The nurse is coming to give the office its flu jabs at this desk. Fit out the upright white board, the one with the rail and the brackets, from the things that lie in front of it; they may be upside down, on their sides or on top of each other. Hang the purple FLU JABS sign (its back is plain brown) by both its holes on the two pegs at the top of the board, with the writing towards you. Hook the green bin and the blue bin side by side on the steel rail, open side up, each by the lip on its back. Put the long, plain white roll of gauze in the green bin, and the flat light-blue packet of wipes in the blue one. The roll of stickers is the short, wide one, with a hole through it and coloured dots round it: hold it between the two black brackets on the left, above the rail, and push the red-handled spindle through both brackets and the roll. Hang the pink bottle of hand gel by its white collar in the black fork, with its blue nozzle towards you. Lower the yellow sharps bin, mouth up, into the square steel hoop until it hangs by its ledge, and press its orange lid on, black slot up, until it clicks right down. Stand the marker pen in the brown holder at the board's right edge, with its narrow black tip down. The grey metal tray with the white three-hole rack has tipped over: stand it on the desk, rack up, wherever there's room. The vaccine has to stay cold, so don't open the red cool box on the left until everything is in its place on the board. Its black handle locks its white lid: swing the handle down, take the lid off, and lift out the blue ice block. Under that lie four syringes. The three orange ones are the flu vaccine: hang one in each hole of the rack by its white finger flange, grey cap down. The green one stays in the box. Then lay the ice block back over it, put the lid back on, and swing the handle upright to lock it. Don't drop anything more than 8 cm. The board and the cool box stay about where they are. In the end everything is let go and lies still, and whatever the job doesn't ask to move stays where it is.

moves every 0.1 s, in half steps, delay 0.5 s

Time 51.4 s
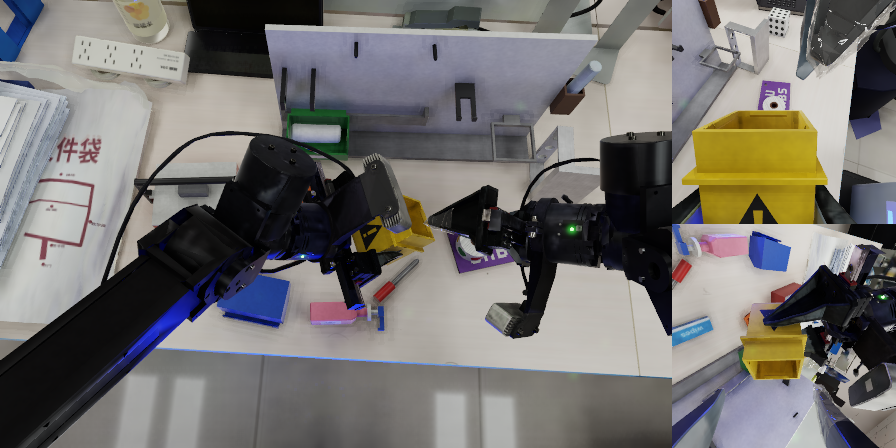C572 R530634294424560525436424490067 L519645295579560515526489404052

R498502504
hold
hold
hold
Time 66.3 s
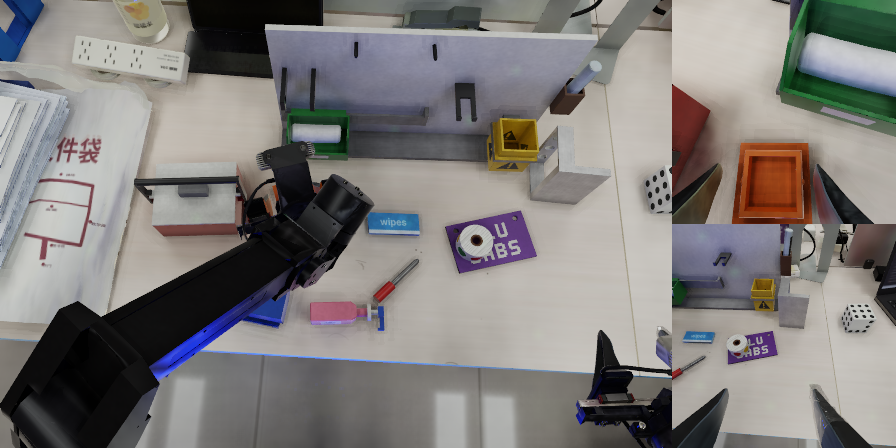C572 R578640266496550587600501504062 L486683324481571568596499528066

hold
L500500500500500500465
L500500500500500500465
L500500500500500500478
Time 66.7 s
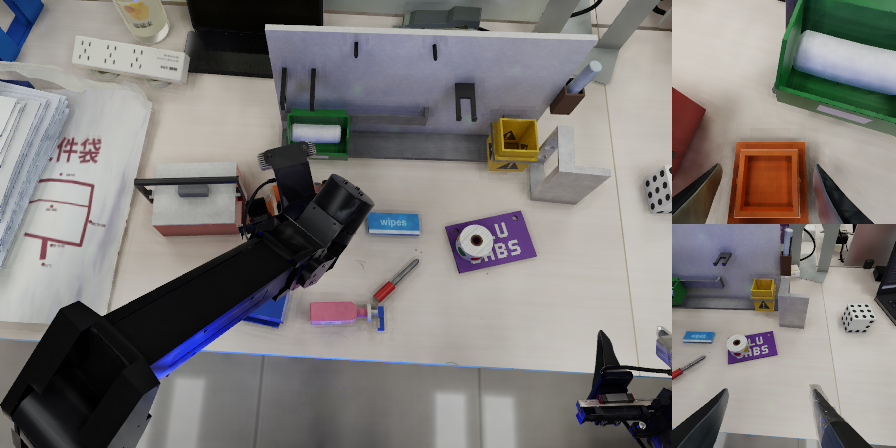C572 R578640266496550587600501504062 L486683324482572567596498527066

L500500500500500500490
L500500500500500500490
L500500500500500500490
hold
hold
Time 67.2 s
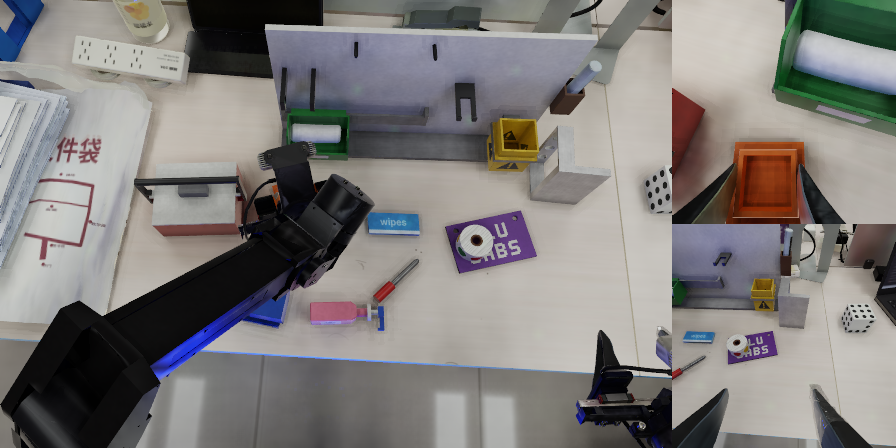C572 R578640266496550587600501504062 L486683324482572567596498527043

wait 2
R490498507496486492490 L500490500
R479494513491472484490 L500480500
R461486526486446473494 L502458492502500496490
R450480533486428467500 L503434488506502492490
R440476540490412465500 L516410469515504475490
R436474540494402466500 L525406452522506463490
R432472540502398472500 L549406439531512444490
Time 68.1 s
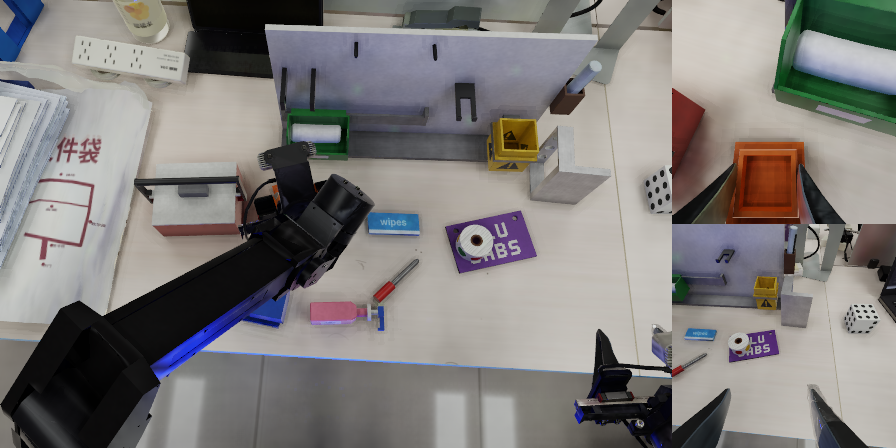C572 R576640267491553585599498512053 L486683324482572567596499527043

R428472538507396478500 L562406436538516430490
R422474539515396487500 L575412440541520421490
R416478539520398495500 L579416445541522417490
R414486535524410503500 L578420455539526420490
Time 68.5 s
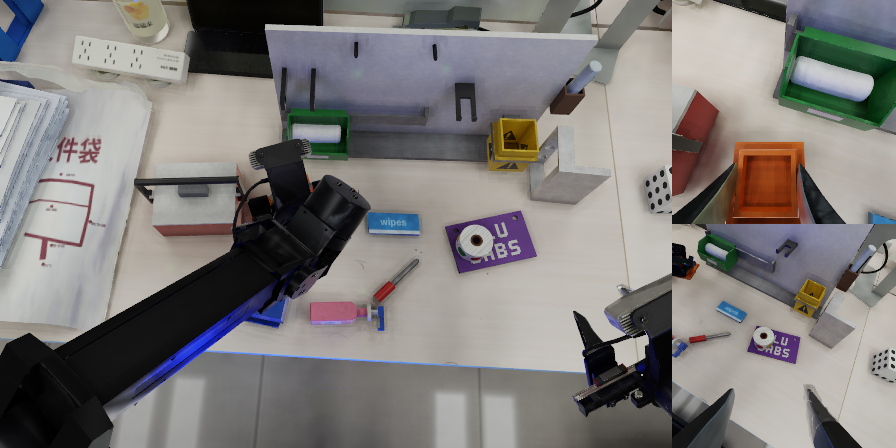C572 R567636276464564568580483558053 L488670318492569572596487524043

R412492531527422508500 L574418460539526422490
R419504523521444511500 L572416468540528426490
R425514516515460511500 L568418472538528428490
R440516509508478508500 L559428479534528436490
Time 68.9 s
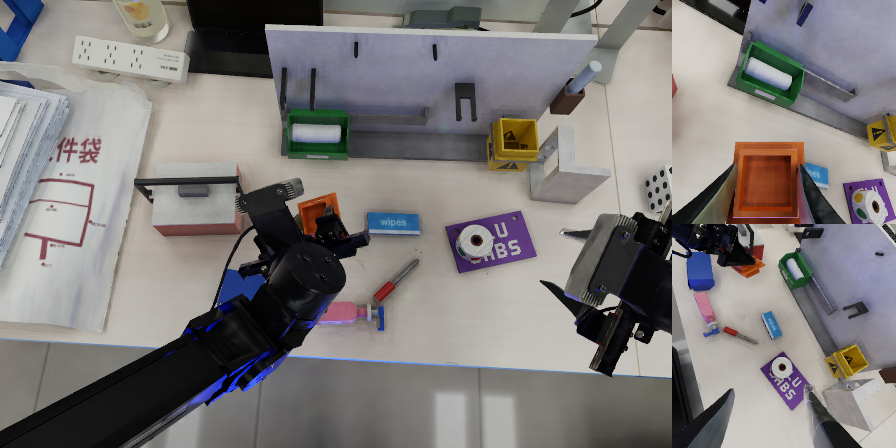C572 R554632286435565539528472592053 L499658305527548584583444505043

R452514507506490506500 L547432483531526442490
R470508502 L529444488524520459490
R482504501 L520456493516514473490
R494500498 L510468495509508483490
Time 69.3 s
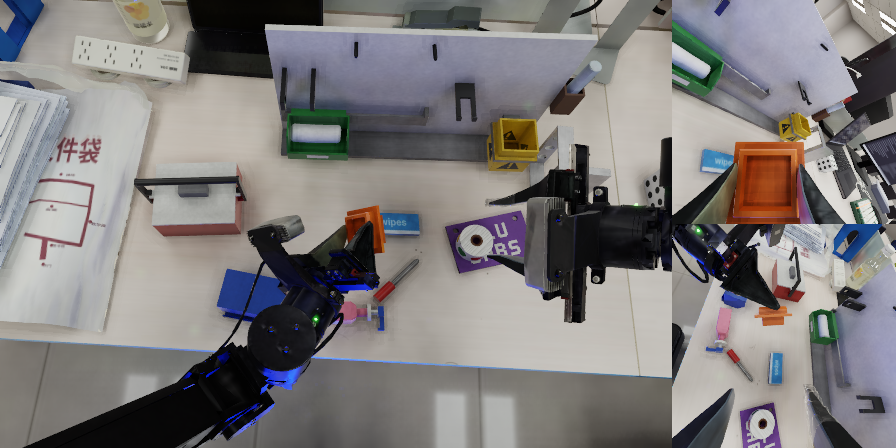C572 R540634292421558519493461592053 L511649298554511583550416479043

L504480498506504492490
R500502496 L502486498504502494490
R500502496 L502486498
R500502496 L502488498
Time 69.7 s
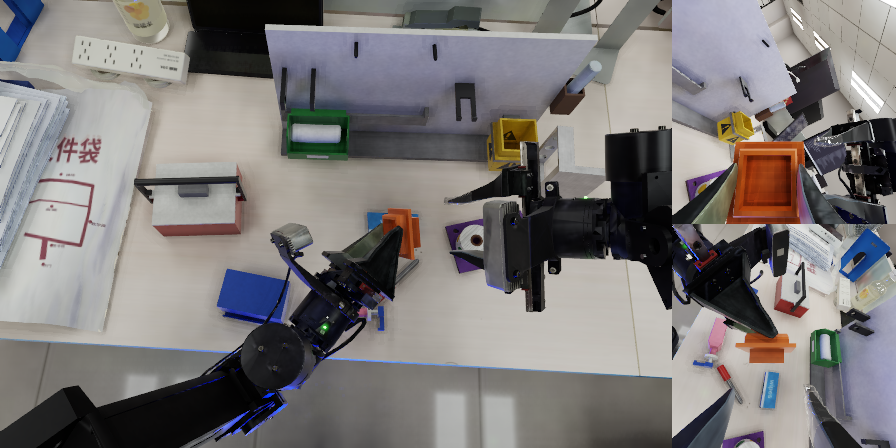C572 R533637294418555517490457590053 L518642296563486576525411462043

R502500496 L502486498
R502500496 L502490498
L502494500
L500496500
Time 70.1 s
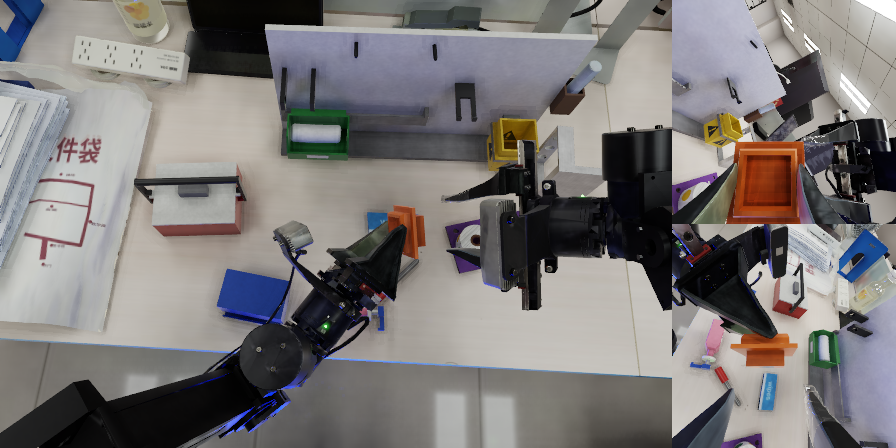C572 R533637294418555518490457590053 L518641296564483575522411461043

hold
hold
hold
R492504500
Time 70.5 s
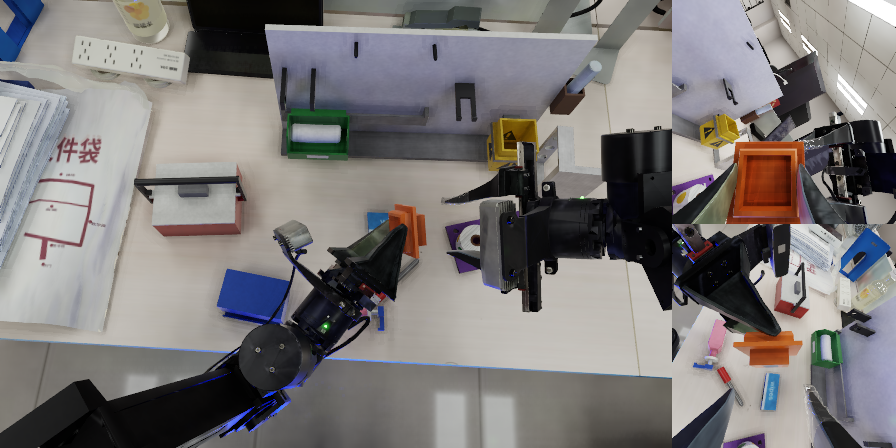C572 R533637293419556517490459591053 L518640296564481575521411460043

R484508503502496500500
R474516506
R469522510502498498500
R467524510
R467524512
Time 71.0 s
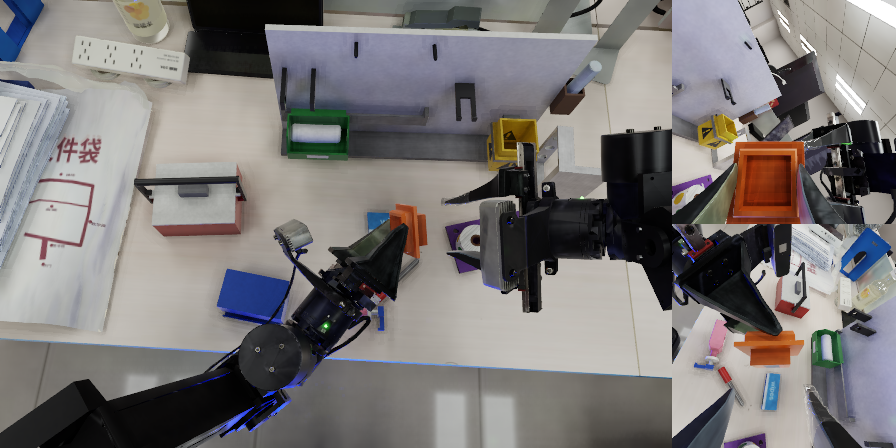C572 R533637293418555517490459591053 L518640296564481575520411460043

R477518509
R486512507
R494506504
R496504504
